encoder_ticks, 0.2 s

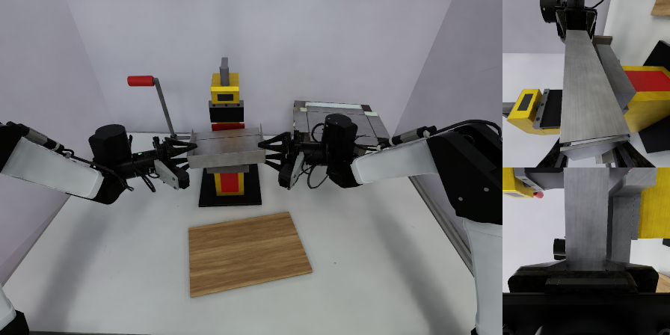R joints 27 125 77 44 -58 -93, 418 -23 199, 8 100 -3, 0 -3 -100, 41. L joints -15 109 50 54 48 92, 423 157 186, 46 -89 -8, -7 5 -100, 41. Camera -85 3 589, 75 0 -66, 1 -100 1
2358,3465,2929,2549,1394,986,41,1880,3286,2619,2658,2591,3089,41

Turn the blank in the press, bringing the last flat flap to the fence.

2358,3492,2950,2540,1399,989,39,1887,3297,2628,2656,2594,3078,37
